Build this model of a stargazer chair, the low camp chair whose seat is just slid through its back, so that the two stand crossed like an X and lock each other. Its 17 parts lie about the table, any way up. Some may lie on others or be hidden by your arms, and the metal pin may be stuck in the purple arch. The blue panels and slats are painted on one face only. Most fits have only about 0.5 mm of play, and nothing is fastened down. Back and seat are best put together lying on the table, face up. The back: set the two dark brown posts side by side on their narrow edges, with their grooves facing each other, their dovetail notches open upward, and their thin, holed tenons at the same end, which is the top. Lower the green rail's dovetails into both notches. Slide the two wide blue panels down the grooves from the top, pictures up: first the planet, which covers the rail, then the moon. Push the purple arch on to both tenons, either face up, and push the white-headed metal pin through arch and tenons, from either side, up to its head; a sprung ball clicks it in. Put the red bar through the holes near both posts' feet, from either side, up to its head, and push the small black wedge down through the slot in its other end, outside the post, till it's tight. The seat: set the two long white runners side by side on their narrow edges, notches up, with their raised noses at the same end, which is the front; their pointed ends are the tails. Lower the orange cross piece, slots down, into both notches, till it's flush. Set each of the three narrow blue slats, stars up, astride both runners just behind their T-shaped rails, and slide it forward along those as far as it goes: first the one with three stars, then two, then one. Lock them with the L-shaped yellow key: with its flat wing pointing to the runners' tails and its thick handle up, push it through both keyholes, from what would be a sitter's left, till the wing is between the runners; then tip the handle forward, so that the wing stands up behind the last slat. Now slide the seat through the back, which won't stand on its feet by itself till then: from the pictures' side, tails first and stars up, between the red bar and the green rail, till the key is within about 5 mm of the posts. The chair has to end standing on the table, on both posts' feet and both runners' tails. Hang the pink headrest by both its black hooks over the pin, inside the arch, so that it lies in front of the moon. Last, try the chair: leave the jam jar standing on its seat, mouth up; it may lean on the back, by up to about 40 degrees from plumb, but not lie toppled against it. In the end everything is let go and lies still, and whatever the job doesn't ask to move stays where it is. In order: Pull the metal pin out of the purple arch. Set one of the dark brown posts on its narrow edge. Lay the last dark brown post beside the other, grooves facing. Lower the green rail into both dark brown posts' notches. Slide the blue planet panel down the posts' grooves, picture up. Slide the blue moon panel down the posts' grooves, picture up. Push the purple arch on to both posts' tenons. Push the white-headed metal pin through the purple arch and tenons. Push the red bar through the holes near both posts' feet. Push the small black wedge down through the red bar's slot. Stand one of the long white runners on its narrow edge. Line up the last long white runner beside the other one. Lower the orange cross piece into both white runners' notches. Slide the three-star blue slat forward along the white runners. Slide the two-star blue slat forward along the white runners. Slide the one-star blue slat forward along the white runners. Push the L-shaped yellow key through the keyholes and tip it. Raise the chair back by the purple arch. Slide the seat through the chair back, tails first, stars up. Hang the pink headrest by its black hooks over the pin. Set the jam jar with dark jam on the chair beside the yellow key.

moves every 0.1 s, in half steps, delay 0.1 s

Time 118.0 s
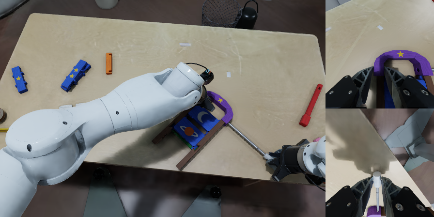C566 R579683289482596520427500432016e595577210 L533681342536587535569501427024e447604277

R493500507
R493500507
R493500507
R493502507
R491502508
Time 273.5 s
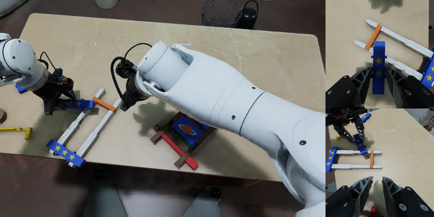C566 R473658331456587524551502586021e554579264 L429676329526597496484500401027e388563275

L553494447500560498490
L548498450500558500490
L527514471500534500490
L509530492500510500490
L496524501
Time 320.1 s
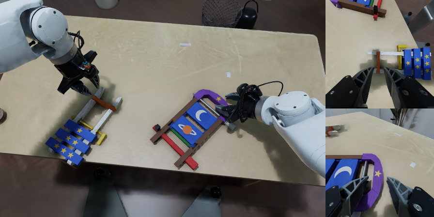C566 R548681337450571550572501570043e580590240 L447662337523597487449501414022e397571281

R492514510
R495510507
R495508505
R495508505
R493510507
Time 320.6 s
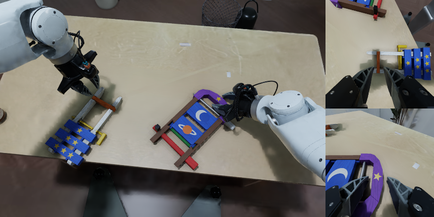C566 R546684339450571550572501570043e578592242 L447662337523597487449501414022e397571281

R493510507
R497506505500502500460
R500502502500502500460
R500500500500500500471
R500500498498500500478
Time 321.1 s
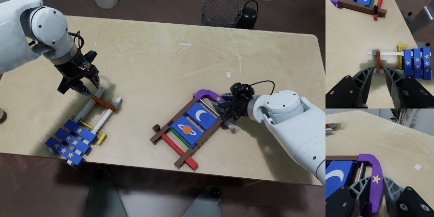C566 R546685340451571551572501569023e577593243 L447662337523597487449501414022e397571281

R500500498498500500478
R500500500500500500478
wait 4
R500484498505500495490
R498466498508500490490
R496454499509500492490
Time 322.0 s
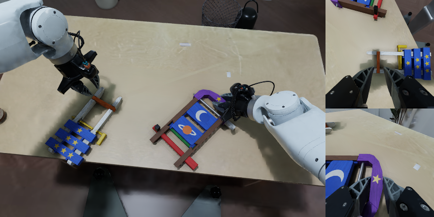C566 R546683339454571552573497569023e579591241 L447662337523597487449501414022e397571281

R494452499511498492490
R496456499510498490490
R496454499510500490490
R480438502516496487490
R466424502519490484490
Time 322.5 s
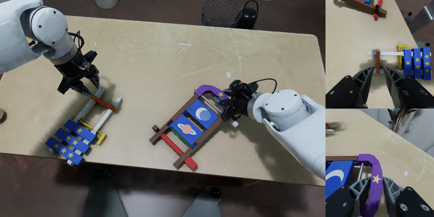C566 R545671339461570559571481568023e585584236 L447662337523597487449501414022e397571281

R452416503521486484490
R452418505525486481490
R448420504527486481490
R447422502527486481490
R446424504529484480490
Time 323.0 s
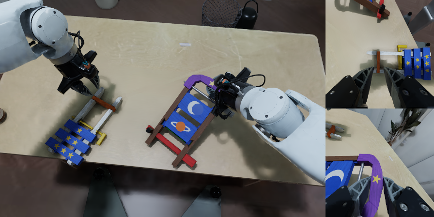C566 R533652340465563570556454569023e588577232 L447662337523597487449501414022e397571281

R446424504531484480490e505494493
R443428502533486480490e503498495
R442426505533484482490
R440434503533482482490
R442436505535484481490
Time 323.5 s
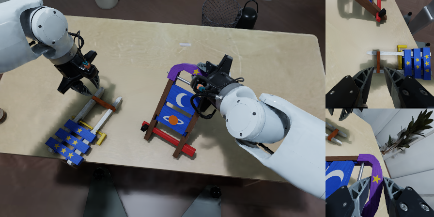C566 R520634341466547581534426558023e588575232 L447662337523597487449501414022e397571281

R441446501535484481490
R441446501536484483490
R443458501536484485490
R443466502538484485490
R467486500521492492490
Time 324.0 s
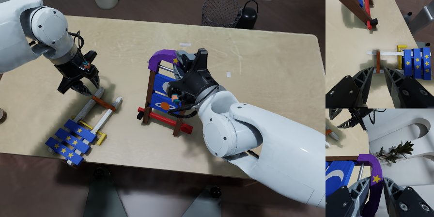C566 R505622342459524588514406532023e586575235 L447662337523597487449501414022e397571281

R492498500
R502496502
R500494502
R500494502
R500494502
R500496502
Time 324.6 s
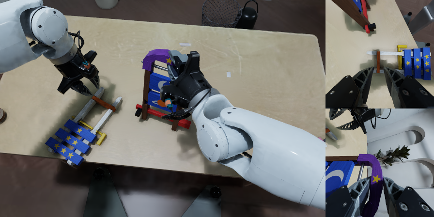C566 R504622342459523588513406531023e585576237 L447662337523597487449501414022e394571279

R500496500
hold
R500504502498500500490 L467510464492500487511
R500510502496500501490 L435522427483502475511
R498516500496498499490 L410534413480498471506
R498520500496498499490 L416534410480498471500
R500516500 L416532410480500471500
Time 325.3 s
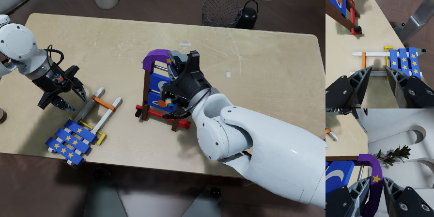C566 R504623342458524587513406532023e584576237 L433666321542587475447501415033e382575271

R500510498 L416532410480500471500
R497506496 L414534412481498473500
R498506498 L412534411481498473500
R498506498 L445524447487498486500
R500506498 L477514484
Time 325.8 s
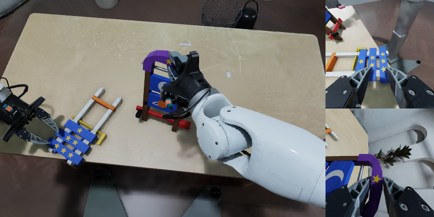C566 R504624342458525587513406533023e584576238 L415673300560571463447500415033e372581261

R500504498
hold
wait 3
L504504497
L507508495
L509512492
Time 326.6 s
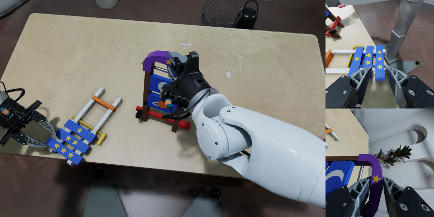C566 R504624342458525587513406533023e584576238 L416674300561570463447501415033e372581261

L507510493
L506510491
L506510491
L508512490
L505510493
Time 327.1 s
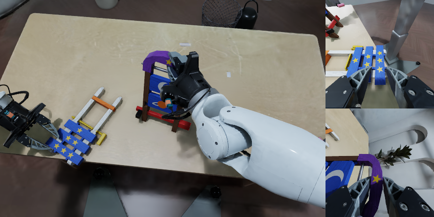C566 R504624342458525587513406533023e584576238 L418676299561570463447501415033e372582261

L507510493
L507512493500500500500
L508512490
L504510491
L506510491
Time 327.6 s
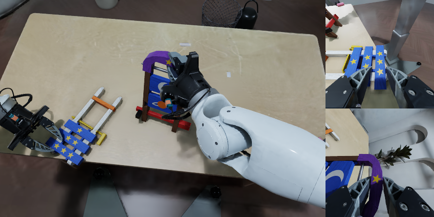C566 R503624342458525587513407533023e584576238 L419678298561570463447501415033e372583261

L508512490
L508512490500500500500
L505510493
L504510491
L506512491
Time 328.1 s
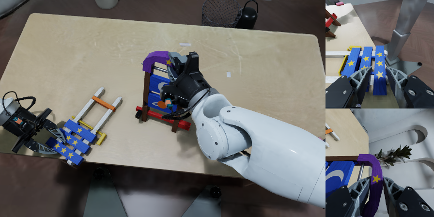C566 R503624342458525587513407533023e584576238 L421680297561570464448502415033e372583261

L505508493
L505508493
L507510493
L507508493
L503504495500500500467
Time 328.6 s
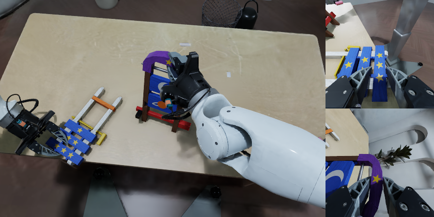C566 R503624342458525587513407533023e584576238 L423682296561570464448501415033e372584261

L499504496500500500467
L497502496500500500474
L497502496500500500474
L497502496500500500474
L497502496
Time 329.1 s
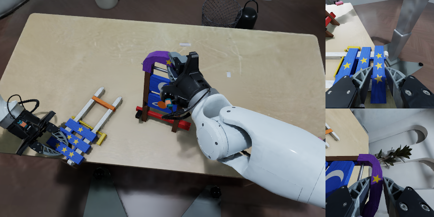C566 R503624342458525587513407533023e584576238 L423682296561570464448502415027e372583261

L497502496
L499502496
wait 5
L500490498
L500478498
L501466504
L503464507
L518460486500498500490
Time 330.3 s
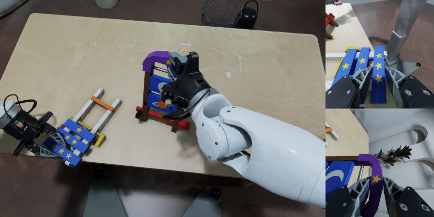C566 R503624342458525587513407533023e584576238 L422678294560571463447500415027e369581258

L529456462498496500490
L529462462
L530464464498498498490
L535462457496496501490
L529466462
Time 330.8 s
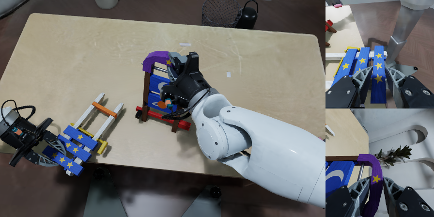C566 R503624342458525587513407533023e584576238 L428670283560571462450495413027e364577250

L532466463498498498490
L537462458496496501490
L534466465
L537466469498496500490
L542462464496494501490
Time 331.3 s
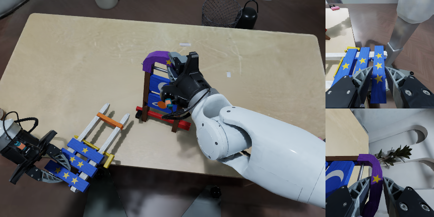C566 R503624342458525587513407533023e584576238 L436663272559570461453490412027e360576242

L539466468498498498490
L543468471496496501490
L551464468494494501490
L546466473496498499490
L549472479496496501490
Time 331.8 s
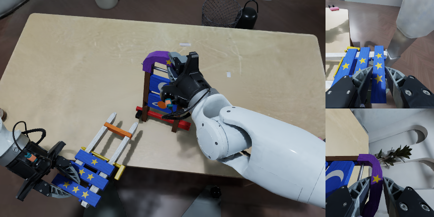C566 R503624342458525587513407533023e584576238 L446656262559569459457484411027e359575240

L559470479494494503490
L553472480494498501490
L557478491494498501490
L561482499494496503490
L557482498494498501490e520514539
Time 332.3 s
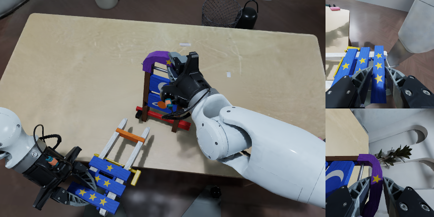C566 R503624342458525587513407533023e584576238 L460652258559569457463476410027e361575245

L533488500e510514521
L529492503498498500490
L530494509496498501490
L532492508498500498490
L524496510498498500490
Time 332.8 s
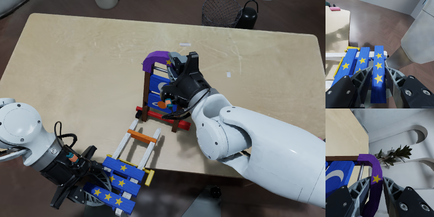C566 R503624342458525587513407533023e584576238 L467650259559568456465472411027e365577252

L522494508
L518496509500498500490
L518496507
L518494507498498500490
L520494507
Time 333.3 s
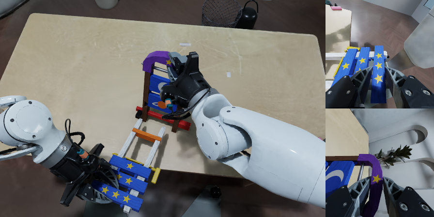C566 R503624342458525587513407533023e584576238 L471650259558568455467470411027e367578255

L514494508
L507494505
L503494504
L505494503
L505494503
L503496504
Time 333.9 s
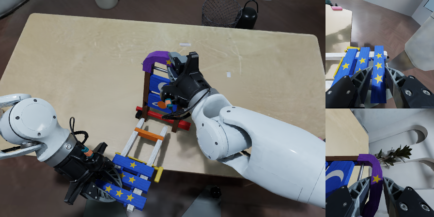C566 R503624342458525587513407533023e584576238 L473650260559568455467470411027e368578257

hold
hold
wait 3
L505502503
L508504509502500498490
L508504509
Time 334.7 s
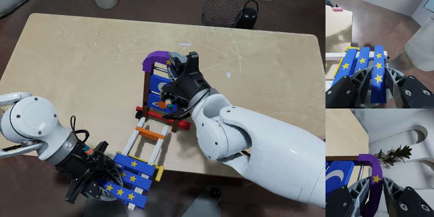C566 R503624342458525587513407533023e584576238 L474650261559567456466471411027e369578258

L507506507502498498490
L510506508
L507506507502500498490
L506506509
L504508511
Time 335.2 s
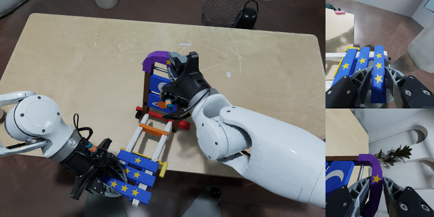C566 R503624342458525587513407533023e584576238 L476651263561567457466473410027e370578259

L504506511
L504504509
L504504511
L504504509
L504504509
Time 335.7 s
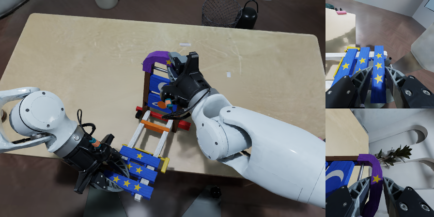C566 R503624342458525587513407533023e584576238 L477652266561567457466473410027e372579261

L504504511
L504504509
L504504509
L504504511
L504504509
